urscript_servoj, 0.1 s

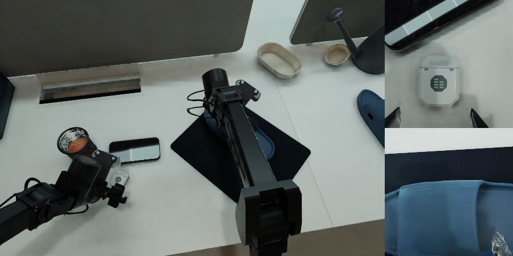R joints 5 126 114 -56 24 51, 519 -328 105, 34 -38 -86, -77 -64 -2, 87. L joints -37 106 70 -26 -5 -7, 362 50 55, 40 -21 -89, -46 -89 0, 59. Camera 134 -162 759, 48 -5 -87, -10 -99 0
servoj([0.0894, 2.2061, 1.9907, -0.9805, 0.4116, 0.8975]) # right
rq_move(3) # right
servoj([-0.6480, 1.8501, 1.2287, -0.4477, -0.0858, -0.1227]) # left
rq_move(84) # left

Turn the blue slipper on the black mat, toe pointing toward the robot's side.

servoj([0.0659, 2.3319, 2.1328, -1.0522, 0.3780, 0.8626]) # right
rq_move(0) # right
servoj([-0.6462, 1.9025, 1.2352, -0.3912, -0.0846, -0.1191]) # left
rq_move(86) # left
